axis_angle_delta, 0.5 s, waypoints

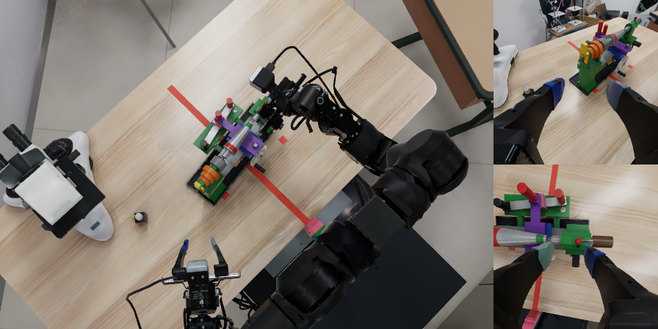R 346 -91 211, 49 10 -86, 18 -98 -1, 37. L 217 240 218, 75 -61 -26, -63 -78 -1, 50. Camera 67 239 1402, 17 -16 -97, -69 -72 0

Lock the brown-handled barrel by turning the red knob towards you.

right position: -0.3 -0.8 -0.6; rotation: -0.35 0.84 -0.42 2.5; gripper: 3.8
left position: 0.0 0.0 0.0; rotation: 0.70 0.72 -0.03 0.1; gripper: 5.0
